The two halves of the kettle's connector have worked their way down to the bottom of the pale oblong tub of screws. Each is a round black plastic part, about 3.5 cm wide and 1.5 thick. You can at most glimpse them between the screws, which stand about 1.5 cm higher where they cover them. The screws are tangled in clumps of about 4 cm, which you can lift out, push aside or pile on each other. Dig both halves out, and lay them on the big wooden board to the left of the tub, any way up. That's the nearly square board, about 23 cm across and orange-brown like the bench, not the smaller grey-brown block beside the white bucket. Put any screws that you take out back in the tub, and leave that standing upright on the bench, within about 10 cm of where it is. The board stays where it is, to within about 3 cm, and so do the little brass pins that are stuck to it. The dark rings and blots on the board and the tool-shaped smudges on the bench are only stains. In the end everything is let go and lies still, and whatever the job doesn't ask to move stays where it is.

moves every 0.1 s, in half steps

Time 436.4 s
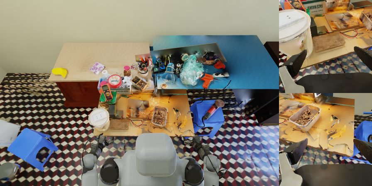C557 R594809348480559578596498527101e580769203 L430811351525558577596496471101e431763204

R477506518492508503500
R453512536483516507500
R439500545485512509500e613472522
R437500545487512508500e701416535
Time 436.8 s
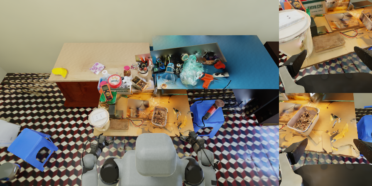C557 R588809355486564575599504515101e592769209 L430811351525558577596496471101e431763204

R434524531477514508500e718412579
R430526528477514510500e676452606
R428524532475514508500e637494637
R428518541477514508500e588540651
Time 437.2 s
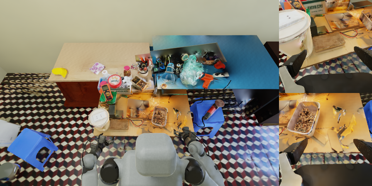C557 R577814361490575565599512501101e621763228 L430811351525558577596496471101e431763204

R436508543483512507500
R441506544485512509500
R442508550486516511500e492574635
R445504550487514508500e494556631
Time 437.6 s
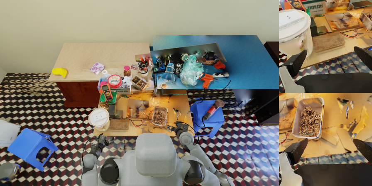C557 R566817369492582556598518488101e623778254 L430811351525558577596496471101e431763204

R447506547485514507500
R443508548483516509500
R443508548485514509500e467532619
R447510547485516509500e517476637
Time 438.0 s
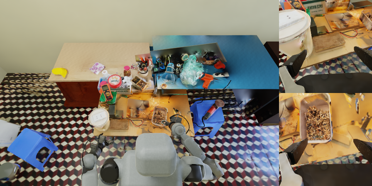C557 R554819378492588546594522474101e617786278 L430811351525558577596496471101e431763204

R453510546483516507500
R461508543484514503500
R479506530492508499500e522446585
R486506525494506499500
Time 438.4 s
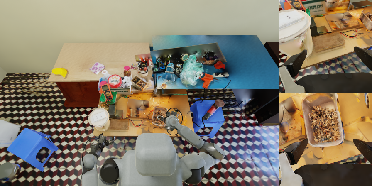C557 R547821384493592538590522464101e622776301 L430811351525558577596496471101e431763204

R479508520490508504500
R477504522492508503500
R485504519494506501500
R488504514494504501500
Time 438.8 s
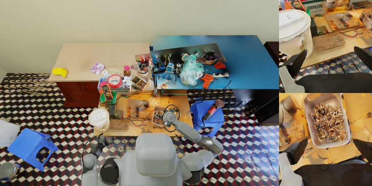C557 R542822388492594534588522458101e620772310 L430811351525558577596496471101e431763204

R492504512496504503500
R492502512498504502500e507472527
R489504508496504501500e507466531
R496502511
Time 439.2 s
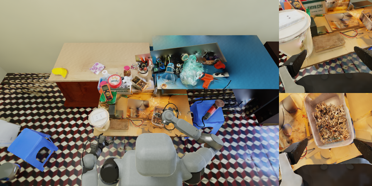C557 R540822389492594532587522456101e621768315 L430811351525558577596496471101e431763204

R494502511496504501500
R495502505e508472521
R499500506e513470516
R505500505
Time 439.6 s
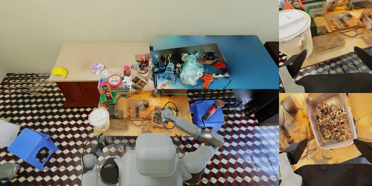C557 R539822390492595530586522454101e621764318 L430811351525558577596496471101e431763204

hold
hold
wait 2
R497506517494508501500
R493510530490514502500
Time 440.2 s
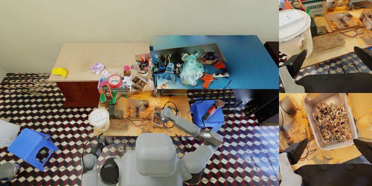C557 R539823392492596528584521451101e619764320 L430811351525558577596496471101e431763204

R492510536490514502500e477480544
R498506523494508501500e496466535
R501504520496506499500
R499506516494508499500
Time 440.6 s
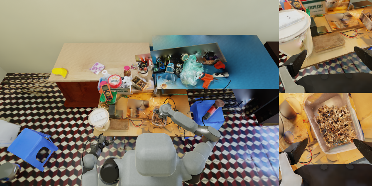C557 R538825397493597524581519444101e617760326 L430811351525558577596496471101e431763204

R497506517496508499500e491474528
R496504513496506499500e499464529
R500502514496504499500
R498504514496504501500
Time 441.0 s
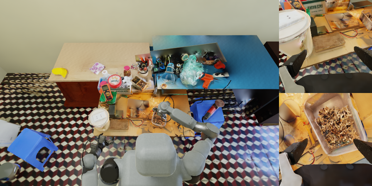C557 R537826399494598521578517440101e615756331 L430811351525558577596496471101e431763204

R496504511496504501500e495476519
R496504511498504500500e497470521
R502500510
hold
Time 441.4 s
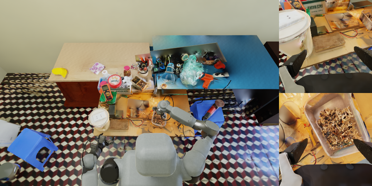C557 R537826401495598520577517438101e614753333 L430811351525558577596496471101e431763204

hold
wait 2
R506506499496514501490
R512512500492528503490
R518516501492534503482
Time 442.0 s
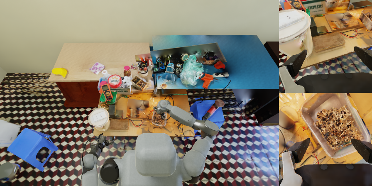C557 R538827401496598518568516428092e614753334 L430811351525558577596496471101e431763204

R520518499492534503487
R516518497490532504482e497498505
R518518499490534504488e497498505
R521516505494534501483
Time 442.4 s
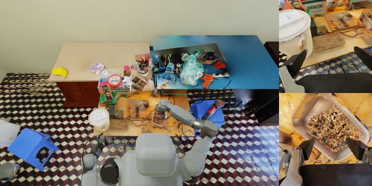C557 R542831401497599513547513413072e613754334 L430811351525558577596496471101e431763204

R518516501492534501488
R516526497490532504482
R518532499492532503487
R514546498494522501490
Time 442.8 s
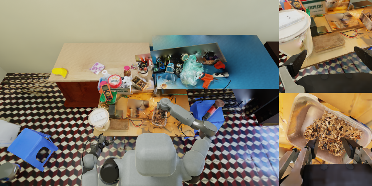C557 R545836402498600509526509404053e612757333 L430811351525558577596496471101e431763204

R504554497496510501500
R501548496e487536486
R503536495e489532486
R499520494498502502460
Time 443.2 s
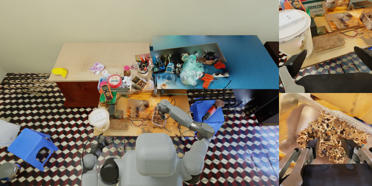C557 R546843402498600508523508403045e609762332 L430811351525558577596496471101e431763204

R500508498500500500460
R500504498500500500460
R502502498500500500476
R506502499500500500482
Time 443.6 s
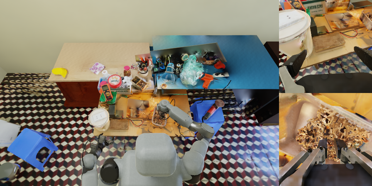C557 R545844402497600508523508403018e609763332 L430811351525558577596496471101e431763204

R506502499500500500483
R506502499500500498483
R504476499
R504450499
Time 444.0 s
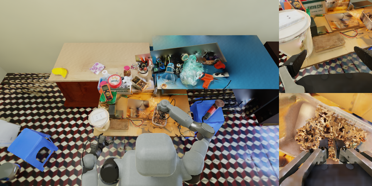C557 R546842401498600507523507403008e610762332 L430811351525558577596496471101e431763204

R501432504502500500486
R495428505
R490454504
R490480504
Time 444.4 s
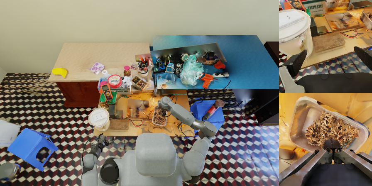C557 R547832402499600508523508403000e612757333 L430811351525558577596496471101e431763204

R493496497
R493496497
R494498499
R496498501
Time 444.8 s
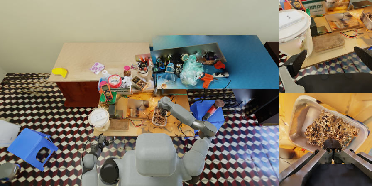C557 R546831401498600508523508403000e612757333 L430811351525558577596496471101e431763204

hold
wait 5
R500502500498484498514
R502502498497468496508
R504504499497464494508
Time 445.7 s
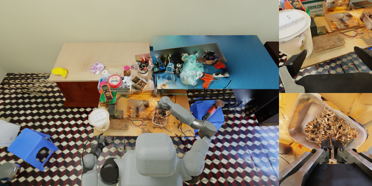C557 R545831401498600506538506408008e611756334 L430811351525558577596496471101e431763204

R506506499497464494500
R504506501497466494507
R504504499499464494506e500478512
R504504499499464494509e502476512
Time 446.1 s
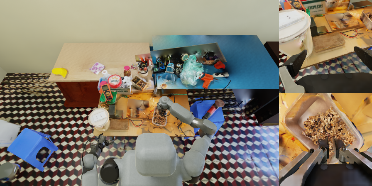C557 R546832401501600504562503422014e611754336 L430811351525558577596496471101e431763204

R506504501499464492507
R504504499497464494510
R504504499497464494507
R506504501497464494509
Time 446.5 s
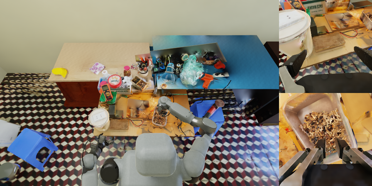C557 R546833400504600503581499442024e611751337 L430811351525558577596496471101e431763204

R504506501499464494506
R502506502499464494509e498474512
R502504500499464494507e498468514
R504502501499464492510
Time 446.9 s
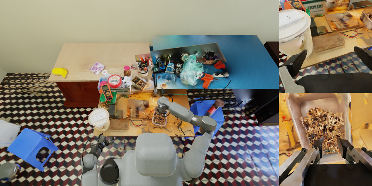C557 R546834400507600503594494466034e610747340 L430811351525558577596496471101e431763204

R504504499497464492507
R502506500497462494509
R505504503499464494506e500464512
R504504501499464494509e499456516
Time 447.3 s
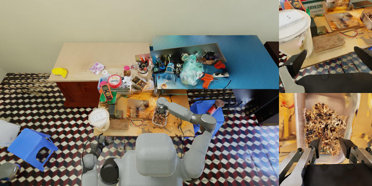C557 R546835400510599504599490493044e610743341 L430811351525558577596496471101e431763204

R506502501499462492507
R504502499499478496505
hold
hold
